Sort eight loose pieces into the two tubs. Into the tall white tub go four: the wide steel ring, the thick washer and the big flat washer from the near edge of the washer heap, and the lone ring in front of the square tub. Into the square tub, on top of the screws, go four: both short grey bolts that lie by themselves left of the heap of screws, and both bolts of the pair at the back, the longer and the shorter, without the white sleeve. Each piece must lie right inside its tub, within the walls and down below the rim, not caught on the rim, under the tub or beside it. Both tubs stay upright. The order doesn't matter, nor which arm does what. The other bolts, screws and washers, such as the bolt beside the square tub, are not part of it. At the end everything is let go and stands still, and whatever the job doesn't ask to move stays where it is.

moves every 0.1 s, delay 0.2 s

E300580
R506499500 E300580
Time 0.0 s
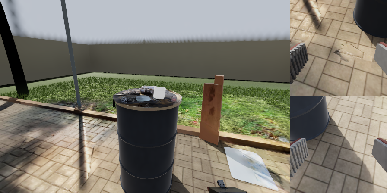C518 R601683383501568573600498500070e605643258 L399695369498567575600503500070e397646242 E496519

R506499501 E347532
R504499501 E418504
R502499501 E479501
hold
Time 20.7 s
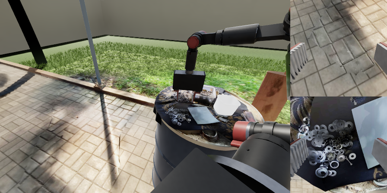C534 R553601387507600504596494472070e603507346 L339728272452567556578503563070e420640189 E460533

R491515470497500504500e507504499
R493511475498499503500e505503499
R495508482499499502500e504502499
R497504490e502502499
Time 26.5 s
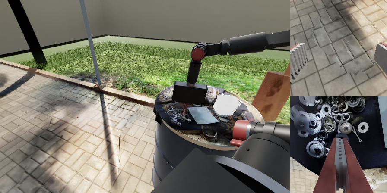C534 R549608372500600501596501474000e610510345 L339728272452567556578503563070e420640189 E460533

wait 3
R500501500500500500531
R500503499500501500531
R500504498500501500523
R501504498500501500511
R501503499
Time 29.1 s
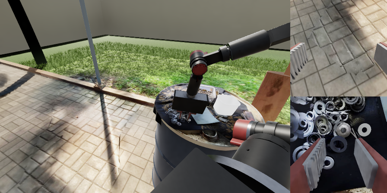C534 R550615370506597523596501474031e603503342 L339728272452567556578503563070e420640189 E460533

R500502500504499498500
R500504500
R500504500
R500503500
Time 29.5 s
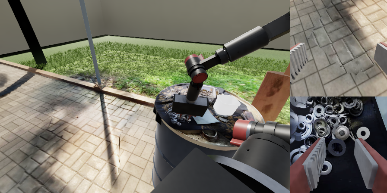C534 R550616371509594533597499475031e595498340 L339728272452567556578503563070e420640189 E460533

R500504500
R500504500
R500504500
R500503500
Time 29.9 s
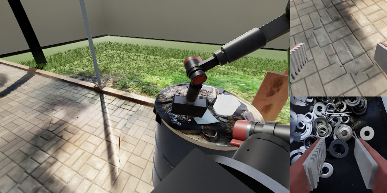C534 R550617371508594533597500475031e594498342 L339728272452567556578503563070e420640189 E460533

R500503500
R500503500
R500503500
R501503500
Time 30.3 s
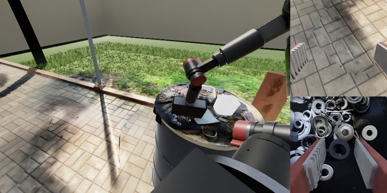C534 R550619371508594533597500475031e594499342 L339728272452567556578503563070e420640189 E460533

R501502500
R500502499
R500503500
R500500500
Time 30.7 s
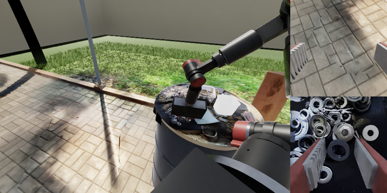C534 R550620371509594533597500475031e593499343 L339728272452567556578503563070e420640189 E460533

R500500500
R500500500
R500499499
R501498499
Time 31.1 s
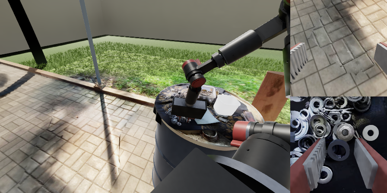C534 R550620371509594533597500475031e592499343 L339728272452567556578503563070e420640189 E460533

hold
R500500500500500500469
R500501500500500500469
R500500500500500500479
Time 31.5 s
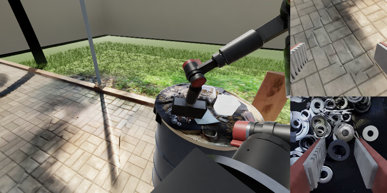C534 R550619371508594533597500476026e593499343 L339728272452567556578503563070e420640189 E460533

R500500500500500500480
R500500500500500500480
R500494500
R500488500
R505476502
R511466504
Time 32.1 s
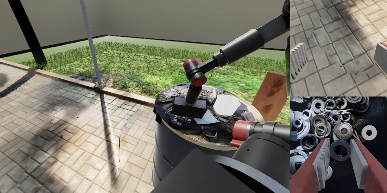C534 R550618371508594533597500476021e595498341 L339728272452567556578503563070e420640189 E460533

R506479503
R500495501
hold
hold
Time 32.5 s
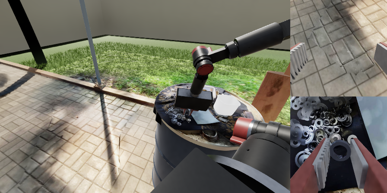C534 R553608372509594534597500476021e604498335 L339728272452567556578503563070e420640189 E460533

R502498504500501500490e502501500
R508493514501504500490e507503498
R517487526501508500490e515506496
R528481535500511500490e522509495
R539478539499514501490e528513493
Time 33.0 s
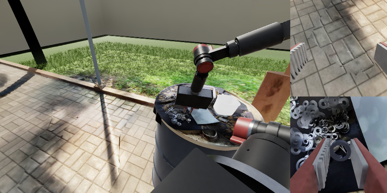C534 R555606376510594534596500472021e606499335 L339728272452567556578503563070e420640189 E460533

R549478537497516502490e531516492
R556481532495516503490e532519492
R561486524493516504490e532523492
R563491516491515506490e530525493
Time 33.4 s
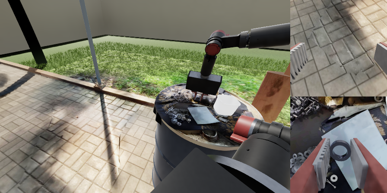C534 R575597392515595528588500452021e617505332 L339728272452567556578503563070e420640189 E460533

R560496507490513508490e528525493
R553500501490511509490e524525494
R545503496490509508490e519523496
R536505494492506508490e515520497
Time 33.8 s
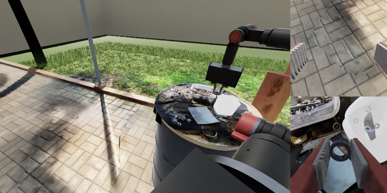C534 R602594397510599512576500435021e630515328 L339728272452567556578503563070e420640189 E460533

R525505494495504507490e512516497
R513503496497503504490e506509499
R505501499e501503501
hold
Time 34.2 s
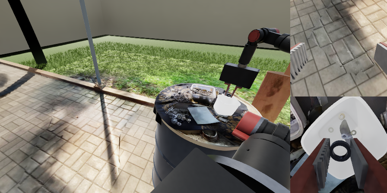C534 R616596394501600501570500429021e636523327 L339728272452567556578503563070e420640189 E460533

hold
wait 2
R499506500
R499512500
R500514499
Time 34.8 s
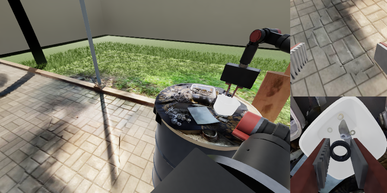C534 R616596394500600500570500429021e636524327 L339728272452567556578503563070e420640189 E460533

R500514500
R500508500
R500508500
R500512500
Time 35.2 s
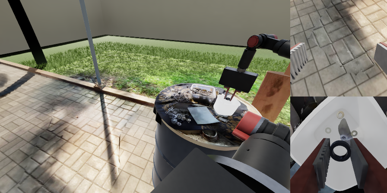C534 R616601394499600500570500429021e637526327 L339728272452567556578503563070e420640189 E460533

R500514500
R500514500
R500508500
R500508500
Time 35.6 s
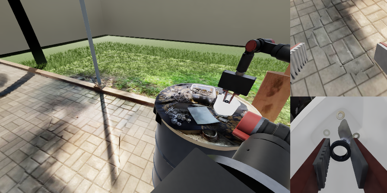C534 R616606394499600500570500429021e638528328 L339728272452567556578503563070e420640189 E460533

R500513500
R500514500
R500514500
R500508500
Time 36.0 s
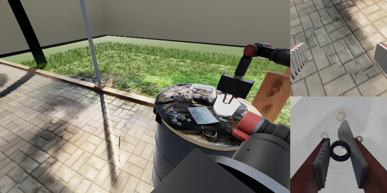C534 R616611394499600500570500429021e639530328 L339728272452567556578503563070e420640189 E460533

R500502500500500499514
R500500500500500499510
R500500500500500500506
hold
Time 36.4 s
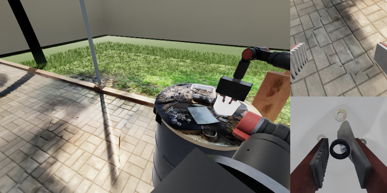C534 R616614393500600499570500429028e640532328 L339728272452567556578503563070e420640189 E460533

hold
hold
R500484500
R500467500
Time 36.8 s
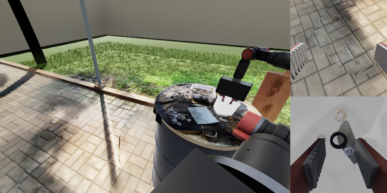C534 R616614393500600499570500429031e639531328 L339728272452567556578503563070e420640189 E460533

R494462499
R489462496
R474466491
R460470487
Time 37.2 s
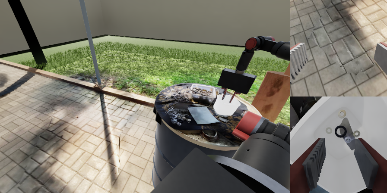C534 R614601393500600500570500429031e637526327 L339728272452567556578503563070e420640189 E460533

R476484492
R495496498
hold
hold
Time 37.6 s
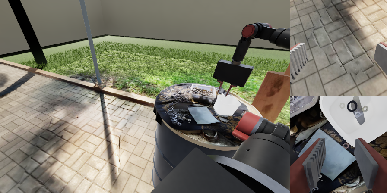C534 R603591390499600501570501429031e633518327 L339728272452567556578503563070e420640189 E460533

R497502501500497499500e498499502
R487507502502491498500e497498504
R475514502505484496500e495498505
R463519501507476495500e493497507
R453522498509470495500e491497509
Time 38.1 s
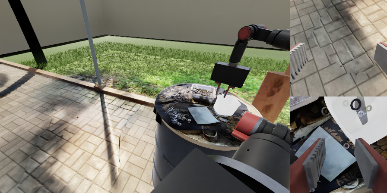C534 R599593390502600502577500436031e632518328 L339728272452567556578503563070e420640189 E460533

R446523492510466496500e491497510
R442523485509463497500e490497511
R441522477509463499500e489497511
R444520471508466501500e490498510
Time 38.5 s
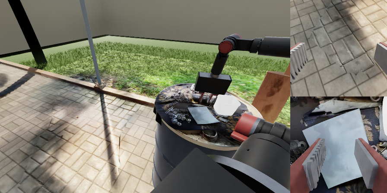C534 R578603389504598518598500478031e629517332 L339728272452567556578503563070e420640189 E460533

R453515470506470501500e491499509
R465511473504477501500e493499507
R480507483502487501500e496500504
R494502494501495500500e499500501
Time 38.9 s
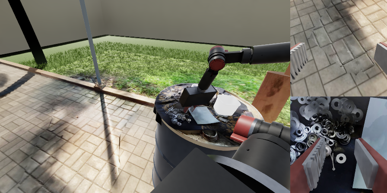C534 R555611377492596528596501526031e625516336 L339728272452567556578503563070e420640189 E460533

hold
hold
hold
hold
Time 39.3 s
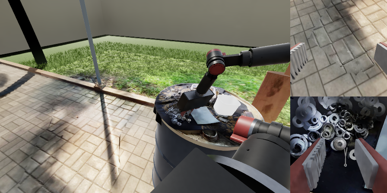C534 R552612374489595528594500534031e624516337 L339728272452567556578503563070e420640189 E460533

R500502500
R499504500
R499504501
R500504501
R500504500
R500504500
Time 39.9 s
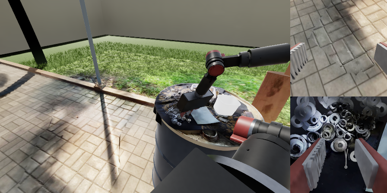C534 R552613375489595529594500535031e623516338 L339728272452567556578503563070e420640189 E460533

R500504501
R500503501
R500503500
R500504500
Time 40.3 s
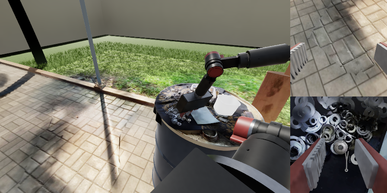C534 R551614375489595529594500535031e623516338 L339728272452567556578503563070e420640189 E460533

R500504500
R500504500
R500504500
R500504499
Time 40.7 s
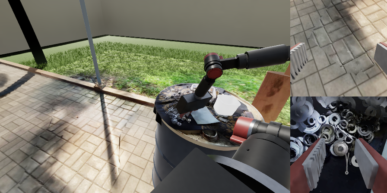C534 R551616375489595529594500535031e622516339 L339728272452567556578503563070e420640189 E460533

R500504500
R501504500
R501503500
R500503500
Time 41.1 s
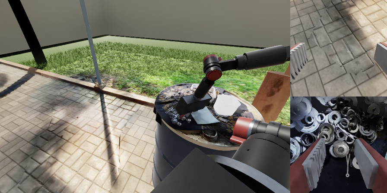C534 R551617375489595529594500535031e622516340 L339728272452567556578503563070e420640189 E460533

R500503500
R500503500
R500503499
R500503499
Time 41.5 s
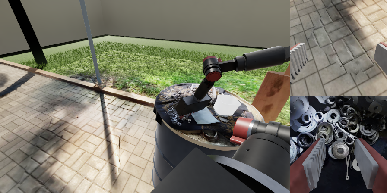C534 R551619375489595529594500535031e621516340 L339728272452567556578503563070e420640189 E460533

R500500500
R500500500
hold
R500499500
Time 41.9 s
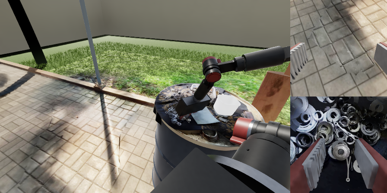C534 R551619376489595530594500535031e621516341 L339728272452567556578503563070e420640189 E460533

R500498499
hold
R500500500500500500469
R500500500500500500469
R500500500500500500479
R500500500500500500484
R500500500500500500484
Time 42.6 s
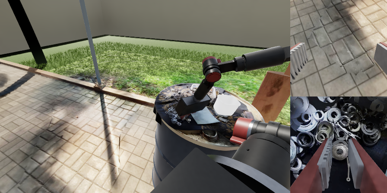C534 R551619375489595529594500535016e621516341 L339728272452567556578503563070e420640189 E460533

R500500500500500500484
R500494500
R500488500
R506476502
R512466504
R506479503
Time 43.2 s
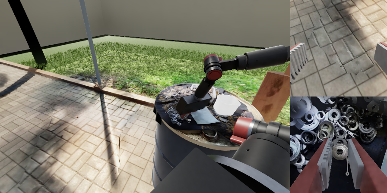C534 R552615375489595529594500535016e623516339 L339728272452567556578503563070e420640189 E460533

R500495500
hold
hold
hold
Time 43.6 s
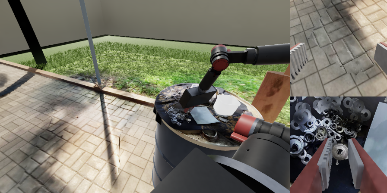C534 R555608376489595530594499535016e627517334 L339728272452567556578503563070e420640189 E460533

R504499504500502500490e501501499
R515496513499507499490e503502497
R528491523498513498490e506503495
R541487529496517497490e508504494
R552485529494521497490e509505492
R559484525493524499490e511506491
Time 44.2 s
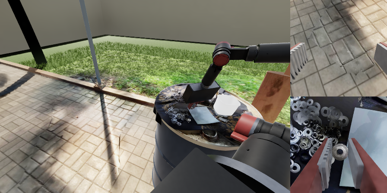C534 R564605383496596528598498521016e629518333 L339728272452567556578503563070e420640189 E460533

R562483519491524500490e511507490
R562483511490523501490e510507491
R558484504491522503490e510507491
R551485499491520504490e509507491
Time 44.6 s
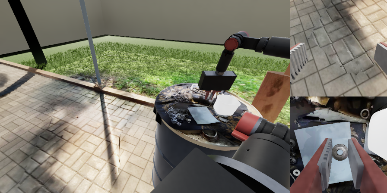C534 R590598392505599516599497486016e633521329 L339728272452567556578503563070e420640189 E460533

R541487495492516504490e507506494
R529491494495511504490e506505494
R516495496497506503490e504503496
R505498499e501501499
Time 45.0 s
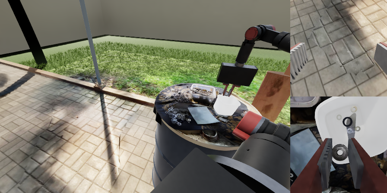C534 R611592391502600502592499460016e636523326 L339728272452567556578503563070e420640189 E460533

hold
hold
hold
hold
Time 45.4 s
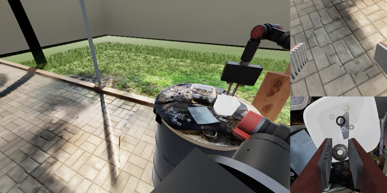C534 R613592390500600500590500457016e637524325 L339728272452567556578503563070e420640189 E460533

R500506500
R500512500
R500514500
R500514500
R500514500
R500513500
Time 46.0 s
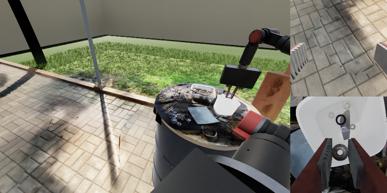C534 R613596390500600499590500457016e638526325 L339728272452567556578503563070e420640189 E460533

R500513500
R500514500
R500514500
R500514500
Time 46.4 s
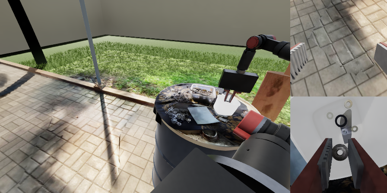C534 R613602390500600499590500457016e640529326 L339728272452567556578503563070e420640189 E460533

R500514500
R500513501
R500513500
R500514500
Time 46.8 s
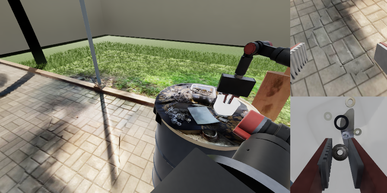C534 R613608390500600499590500457016e641532326 L339728272452567556578503563070e420640189 E460533

R500514500
R500508500501500500514
R500501500501500500510
R500500500500500500505
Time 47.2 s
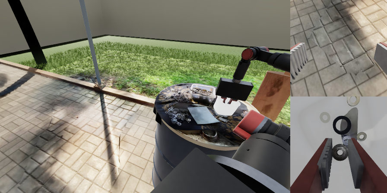C534 R613614390500600499590500457018e642535326 L339728272452567556578503563070e420640189 E460533

R500500500
hold
hold
R500482500
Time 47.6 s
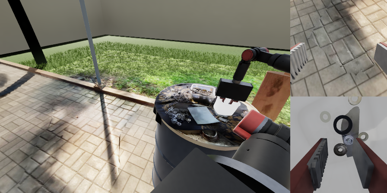C534 R613614390499600500590501457027e642534326 L339728272452567556578503563070e420640189 E460533

R500463500
R494457498
R489458496
R493476497
R499494500
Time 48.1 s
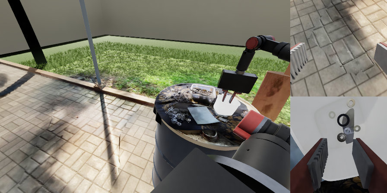C534 R611600389499600500591501457027e640529325 L339728272452567556578503563070e420640189 E460533

hold
hold
hold
R493500501501497499500e497496502
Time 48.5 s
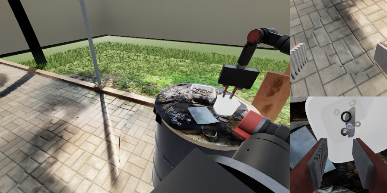C534 R610595389499600501590501457027e638525325 L339728272452567556578503563070e420640189 E460533

R475499504503486497500e490488506
R450500504504473496500e480479513
R428504499504464495500e469472519
R413514486502457495500e460471525
R407525469499453497500e455476529
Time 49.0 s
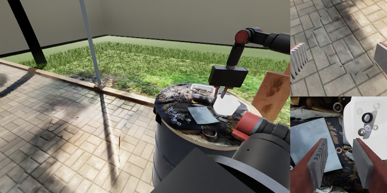C534 R595596391503600505599497485027e631519330 L339728272452567556578503563070e420640189 E460533

R411532453496454499500e453483530
R425534444493459500500e455490528
R446529447493468501500e463496523
R470518465495481501500e478499514
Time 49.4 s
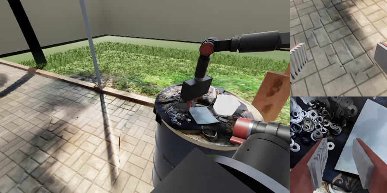C534 R555606376502600505586496552027e614510341 L339728272452567556578503563070e420640189 E460533

R490506487498493500500e491500505
R499501498
hold
hold
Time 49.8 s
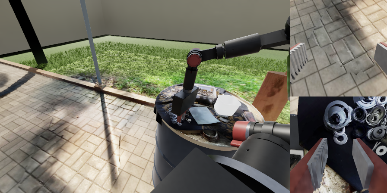C534 R544612364500600499571501571027e606509347 L339728272452567556578503563070e420640189 E460533

hold
R500502500
R500503500
R500504500
R501504500
R500502500
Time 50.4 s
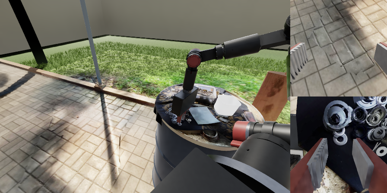C534 R544613364500600500570501571027e605509347 L339728272452567556578503563070e420640189 E460533

R500503500
R501504500
R501504500
R500504500
